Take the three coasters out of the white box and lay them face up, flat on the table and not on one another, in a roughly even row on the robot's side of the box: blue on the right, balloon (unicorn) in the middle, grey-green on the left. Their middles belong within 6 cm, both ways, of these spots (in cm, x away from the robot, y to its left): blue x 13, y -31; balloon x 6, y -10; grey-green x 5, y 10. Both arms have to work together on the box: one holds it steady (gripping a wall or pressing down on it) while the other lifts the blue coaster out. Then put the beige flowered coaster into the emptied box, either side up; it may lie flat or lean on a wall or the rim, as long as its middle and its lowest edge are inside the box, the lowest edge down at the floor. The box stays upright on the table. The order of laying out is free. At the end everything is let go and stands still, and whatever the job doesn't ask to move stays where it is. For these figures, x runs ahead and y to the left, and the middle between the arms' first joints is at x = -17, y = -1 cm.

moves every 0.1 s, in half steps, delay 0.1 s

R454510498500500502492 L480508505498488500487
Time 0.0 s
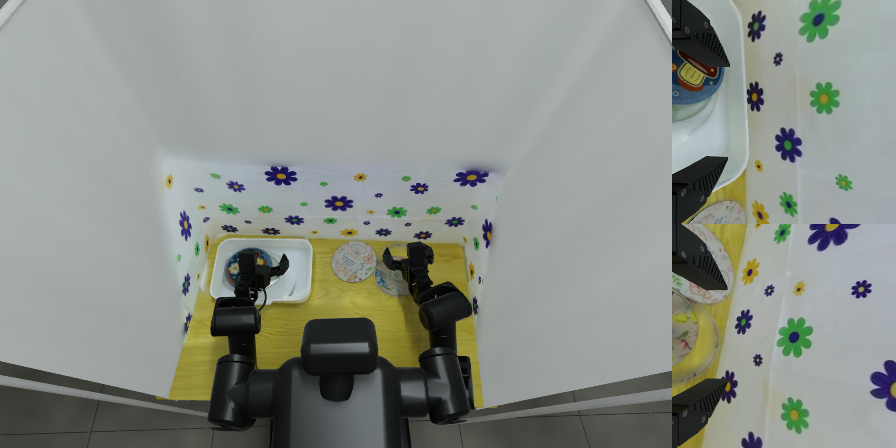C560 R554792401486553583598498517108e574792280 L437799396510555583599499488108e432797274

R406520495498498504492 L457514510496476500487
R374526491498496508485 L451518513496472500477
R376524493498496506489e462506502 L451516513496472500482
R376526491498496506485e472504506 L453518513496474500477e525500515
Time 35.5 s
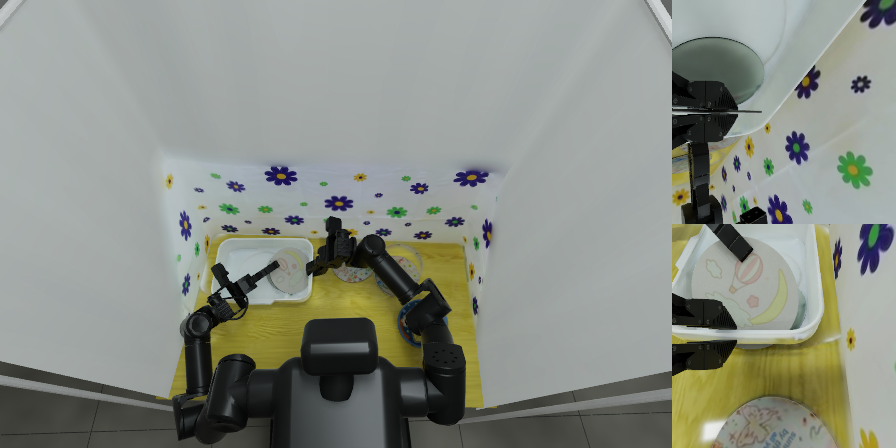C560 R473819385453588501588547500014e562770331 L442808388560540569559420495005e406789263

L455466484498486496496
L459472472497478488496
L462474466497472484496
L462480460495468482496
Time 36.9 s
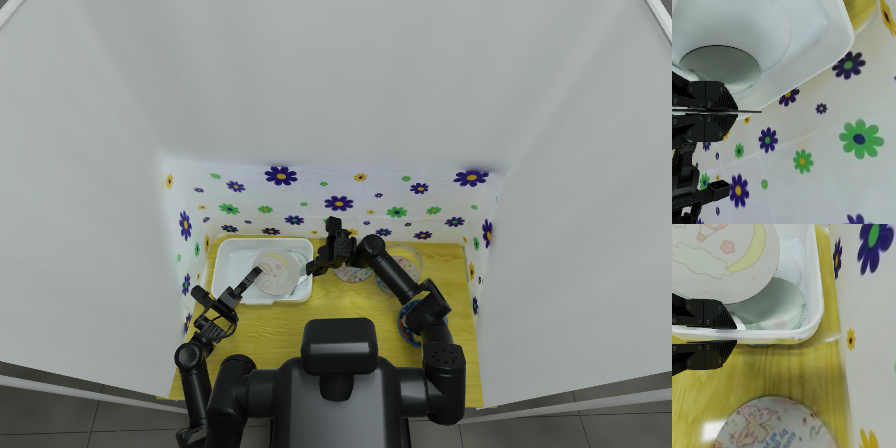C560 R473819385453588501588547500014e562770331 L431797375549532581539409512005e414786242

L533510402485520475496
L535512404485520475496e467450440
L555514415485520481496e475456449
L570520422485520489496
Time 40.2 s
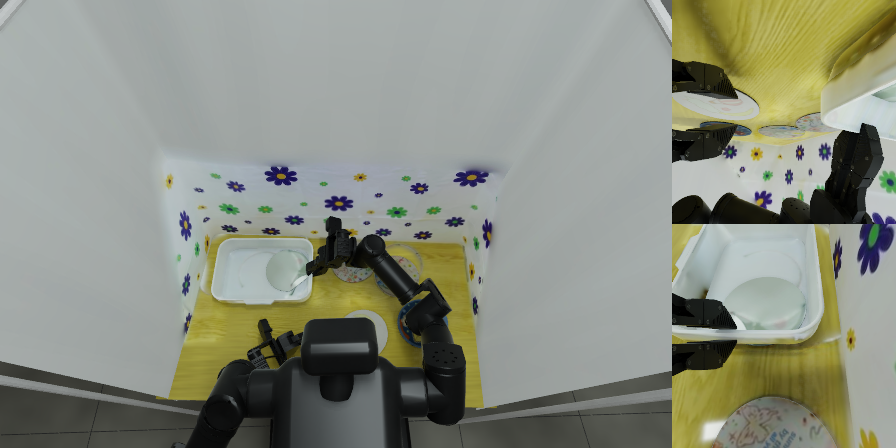C560 R473819385453588501588547500014e562770331 L485815335580535550530406517040e405772227

L432442526522490505514
L434456536527490519508
L435472551532492534505
L437482561538494544500
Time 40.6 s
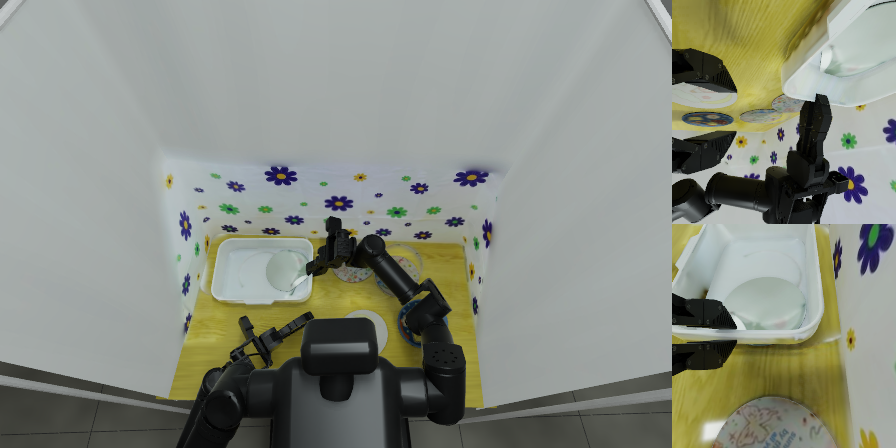C560 R473819385453588501588547500014e562770331 L473806340574533559538408504053e403767224

L438486567541494548500
L440484569541492550500
L442484569541492548500
L442482567541494548500
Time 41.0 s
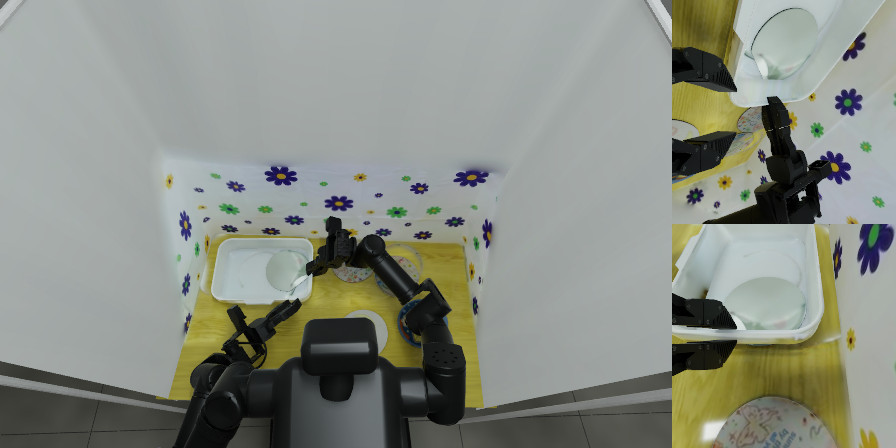C560 R473819385453588501588547500014e562770331 L458803356555537575572434480054e403769226

L444486565539494548500
L444488565539494548500
L446498565532494546500
L448506565524494541500
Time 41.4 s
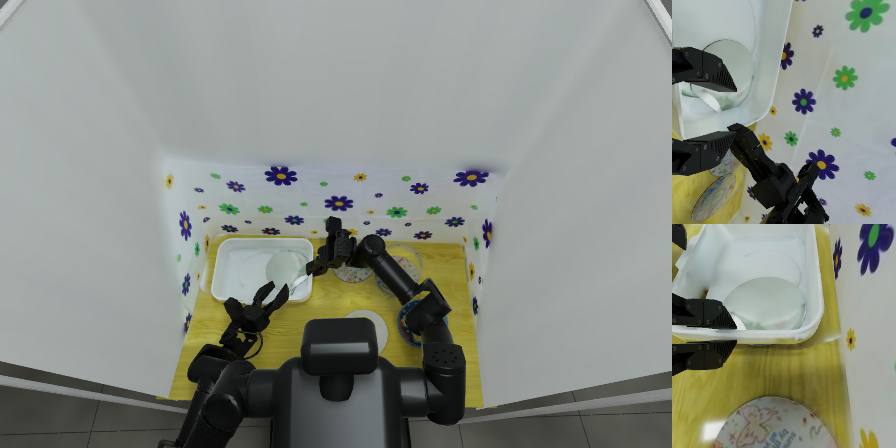C560 R473819385453588501588547500014e562770331 L448801368540533586590467471054e402772230

L452524568504492532500e487532557
L458542568485490523500e484536575
L464554572467490514500
L468566574454488507500
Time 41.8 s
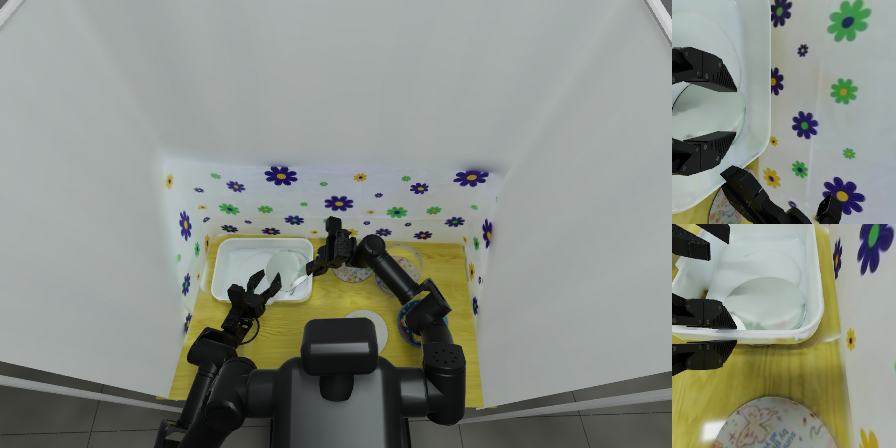C560 R473819385453588501588547500014e562770331 L437811382526547584597485478054e400779247

L468566576450486507500
L468562578452484507500
L483530553474492503500
L497500526
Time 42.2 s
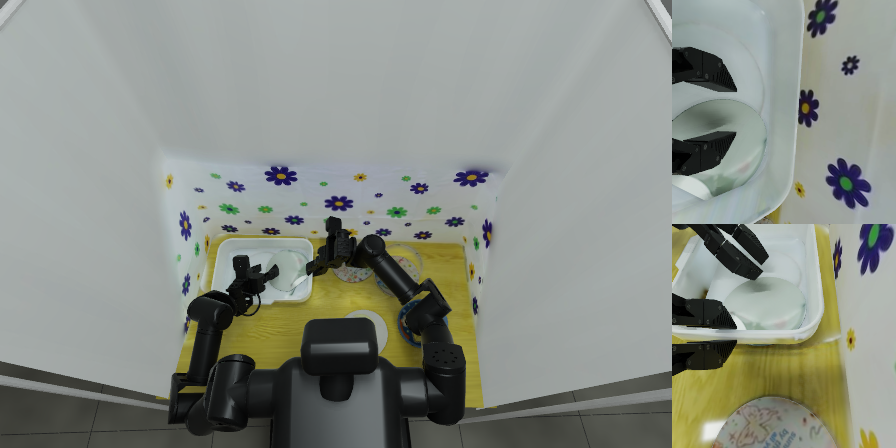C560 R473819385453588501588547500014e562770331 L432824395517572567598485492054e401787271

hold
hold
hold
L502514500
L504526498
